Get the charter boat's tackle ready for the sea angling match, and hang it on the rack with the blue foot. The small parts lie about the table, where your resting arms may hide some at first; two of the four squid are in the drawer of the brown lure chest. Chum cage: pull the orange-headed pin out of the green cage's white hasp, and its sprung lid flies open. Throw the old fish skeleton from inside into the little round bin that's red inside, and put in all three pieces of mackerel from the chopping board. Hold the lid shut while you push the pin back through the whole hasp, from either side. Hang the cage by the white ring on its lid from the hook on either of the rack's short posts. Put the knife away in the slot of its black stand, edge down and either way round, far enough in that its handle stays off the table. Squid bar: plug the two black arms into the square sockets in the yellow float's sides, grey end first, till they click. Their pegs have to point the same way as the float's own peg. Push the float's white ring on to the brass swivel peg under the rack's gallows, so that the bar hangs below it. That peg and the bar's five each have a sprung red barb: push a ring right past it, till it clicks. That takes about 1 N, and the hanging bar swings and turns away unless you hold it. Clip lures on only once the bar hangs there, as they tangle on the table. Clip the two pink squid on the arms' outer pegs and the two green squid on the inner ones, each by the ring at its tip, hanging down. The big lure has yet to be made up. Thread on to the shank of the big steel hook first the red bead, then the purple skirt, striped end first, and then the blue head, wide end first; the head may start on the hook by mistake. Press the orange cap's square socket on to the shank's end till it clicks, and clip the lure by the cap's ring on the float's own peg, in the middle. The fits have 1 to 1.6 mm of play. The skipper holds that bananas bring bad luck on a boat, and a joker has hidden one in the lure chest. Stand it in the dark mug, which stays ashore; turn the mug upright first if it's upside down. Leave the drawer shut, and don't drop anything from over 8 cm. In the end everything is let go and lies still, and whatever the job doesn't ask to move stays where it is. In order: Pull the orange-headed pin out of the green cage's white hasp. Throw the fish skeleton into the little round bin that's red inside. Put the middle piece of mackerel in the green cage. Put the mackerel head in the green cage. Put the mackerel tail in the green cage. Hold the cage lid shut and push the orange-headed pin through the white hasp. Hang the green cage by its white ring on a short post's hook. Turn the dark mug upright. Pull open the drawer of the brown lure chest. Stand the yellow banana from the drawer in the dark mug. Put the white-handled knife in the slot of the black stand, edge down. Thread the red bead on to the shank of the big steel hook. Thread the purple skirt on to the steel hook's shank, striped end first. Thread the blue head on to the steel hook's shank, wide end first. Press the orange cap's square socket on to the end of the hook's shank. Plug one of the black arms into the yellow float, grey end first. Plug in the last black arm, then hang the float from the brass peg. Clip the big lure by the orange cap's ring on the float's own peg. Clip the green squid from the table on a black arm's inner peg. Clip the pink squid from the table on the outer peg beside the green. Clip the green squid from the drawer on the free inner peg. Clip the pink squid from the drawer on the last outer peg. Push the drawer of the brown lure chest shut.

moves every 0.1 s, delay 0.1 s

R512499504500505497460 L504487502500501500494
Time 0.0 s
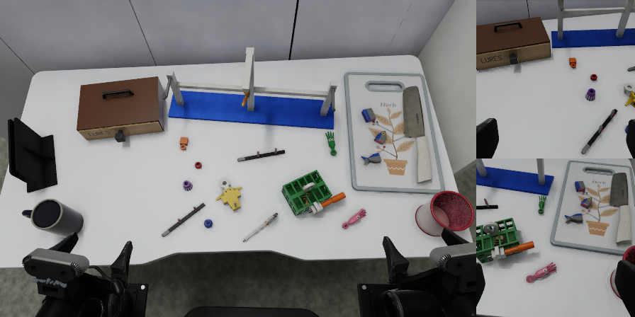C566 R572652276489552584599501513100 L431653278516549586598499482100

R524498509501511494460 L508473504500502500494
R540495515502518489460 L503468523498502499500
R551492519503522484462 L498471541496502498500
R557487521504523479475 L501480558497504499500
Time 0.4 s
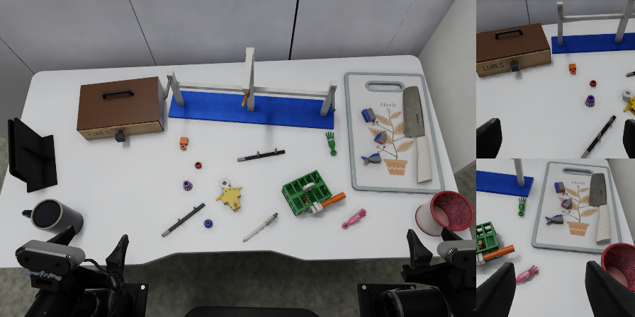C566 R581651279506552585600492498037 L431645283518552584598499480094

R558483521505523476491 L506486567499505501500
R554477524505518470500 L521494567500509501500
R549473528504513466500 L533499564501512502500
R535477539498501459500 L546503556502515501500
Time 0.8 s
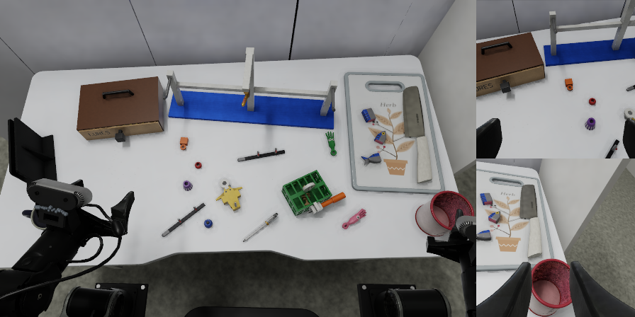C566 R596646285536543583592468477028 L435644302523555580596499473095

R523483548492491453500 L553506549503516501500
R504502552484480455500 L560510540503517499500
R490518552478472459500 L564514533502517499500
R479534546475468466500 L566519525501518499500
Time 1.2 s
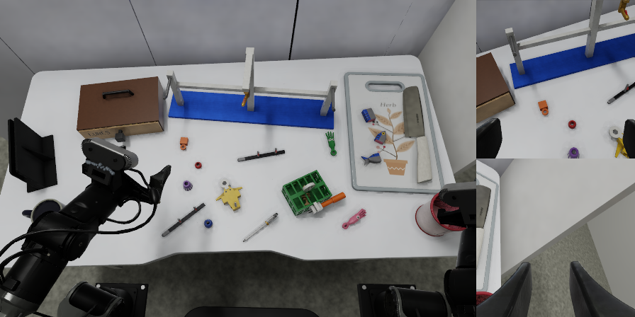C566 R603644302544532584564423496028 L454649318538556574588502453095

R475542540475467471500 L567522519501518499500
R472546532477466475500 L568525511501518498500
R471548527479465477500 L568526505501518498500
R469550521482464480500 L567528499501517498500
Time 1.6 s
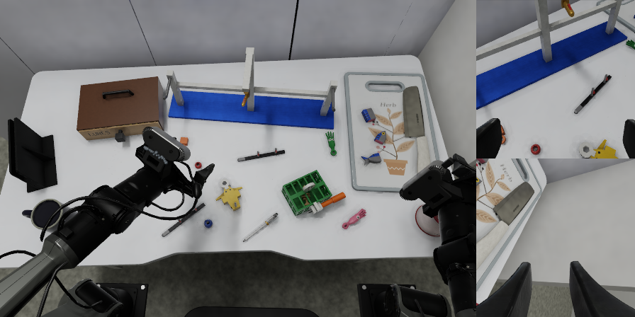C566 R595658314523545586532413537028 L476660322552557563576502435094

R466551516484462481500 L566530494500517498500
R463550509488462485500 L564533488500516498500
R462547504491462489500 L562534484500516498500
R459543495493465496500 L559536478500516498500
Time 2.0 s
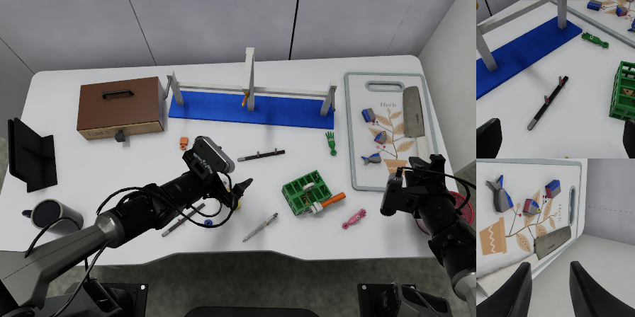C566 R584675318497558581495419558028 L496672319563558551563501422094

R456539488493465500500 L557537474500516497500
R453536478491467505500 L552539472500515497500
R452531472491469508500 L548541471500514497500
R458524471491475510500 L536540481500510498500
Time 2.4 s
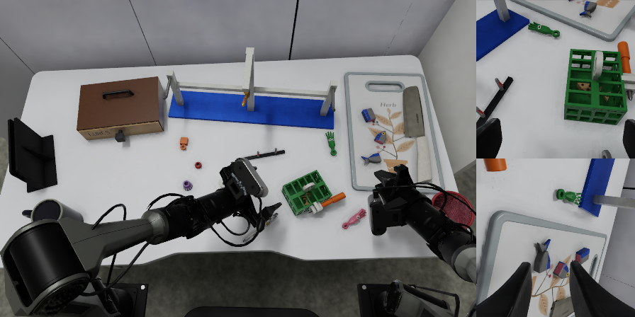C566 R570688313466565568475424560028 L513687309571559539548500412094

R465518472491480510500 L526538492500507498500
R475511478493486508500 L516529499500504498500
R481508482494491507500 L512521501501503498500
R488505488496495505500 L508510501
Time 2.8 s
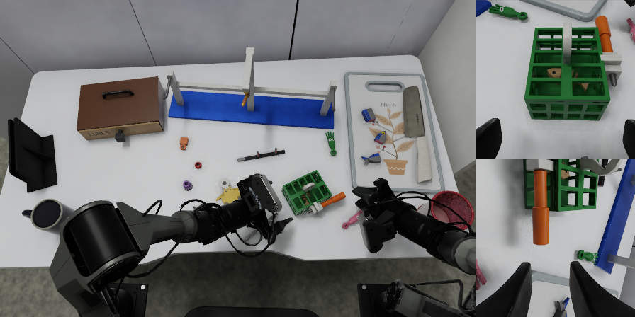C566 R561692307449566555469426560028 L518699307573559534542500409094

R493503493497498504500 L506503501
R496502495498500503500 L504499501
R498502496498500502500 L504499501
R498502496 L504499501
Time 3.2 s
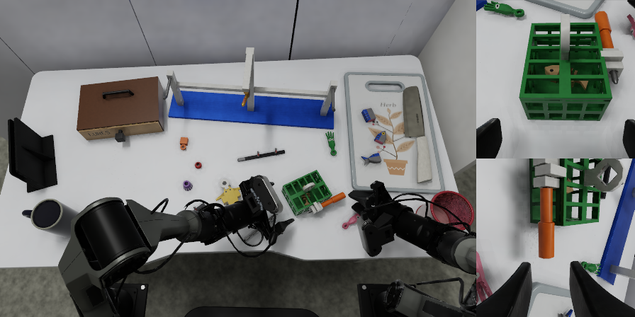C566 R560692306448566554470427561028 L519699307574558534542500409094

R498502497 L504499501
R498502497 L503499501
R498502497 L503500500
R498502497 L503500500
R498502497 L503500500
R498502497 L503500500
R498502497 L503500500
R498502497 L503500500
R498501497 L502500500
R499501498
hold
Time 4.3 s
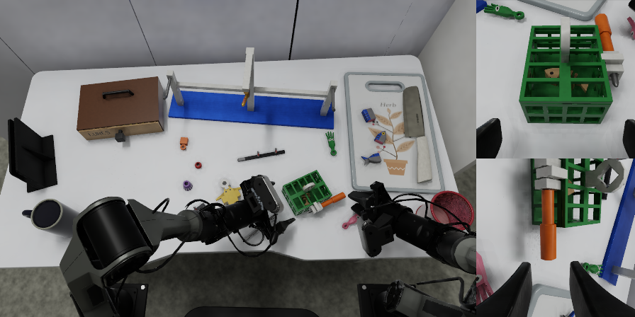C566 R560693305447566553470427561028 L520699307574558534542500409094

hold
hold
hold
R494506503 L508504502
R490512508499499501500 L514508504499501499500
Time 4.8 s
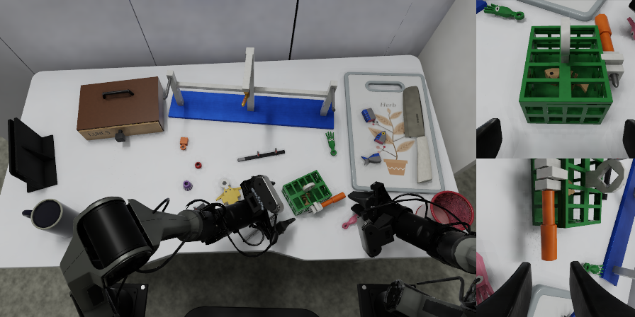C566 R560693305446566552471427562028 L520700308574558534542500409094

R487516512 L518511506
R489517515 L518512506498500499500
R493515514 L515511505
R496512513501501497500 L512509504
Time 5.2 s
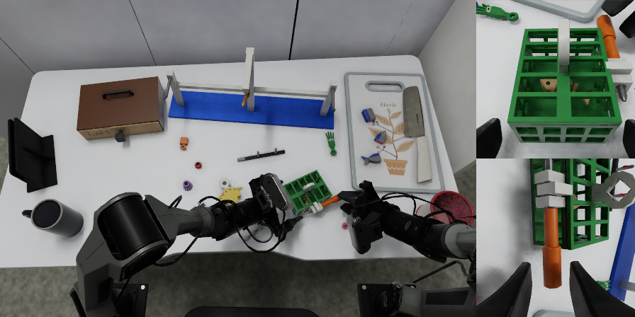C566 R554699308444566550472428563028 L526704310575557533541499409094

R499507510 L507506502
R500503508 L503503500
R501500506501500498472 L500501500499500500476
R502499505501500498472 L500501499499500500476
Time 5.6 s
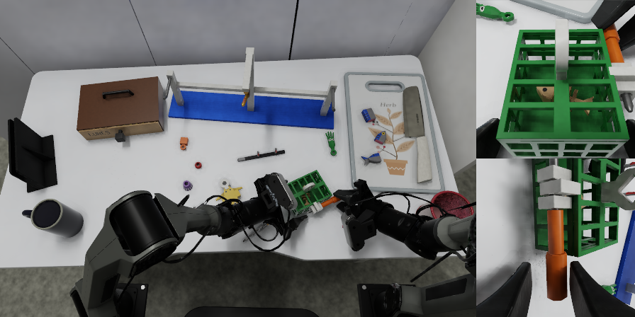C566 R554701309445566551471428563014 L528705310575557533541499409082

R502499505501500499486 L500500500499499500489
R502500504501500498486
R502500504501500498486
R502500504
R502500504 L500500500499500500507
R502500504
R502500504
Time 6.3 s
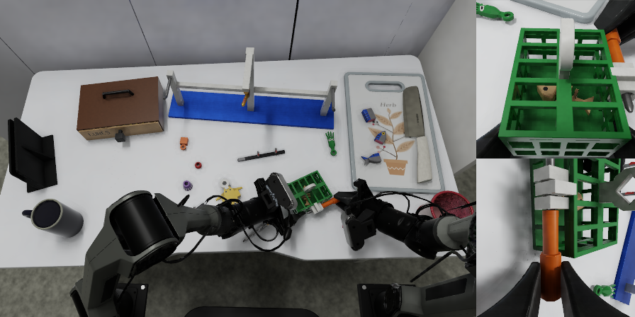C566 R554701309445566551472428563014 L528705310575557533541498409074

R502500504
R502500504
R502500504
R502500503
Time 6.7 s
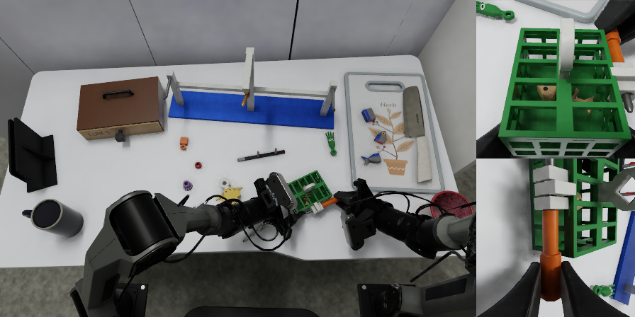C566 R553700310445566551471428563014 L528705310575557532541497409074

R502500503
R502500503
R502500502
R502500502
R502500502
R503500502
R503500502
R502500502
R502500502
R502500502
R502500502
R502500502
R502500502
R502501502
R506501503
R509500505
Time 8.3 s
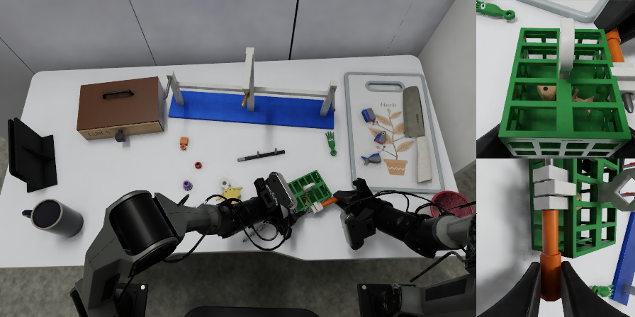C566 R553700310445566551471428562014 L528705311575557532541497409074

R513501507
R517501508
R519501508
R519501508
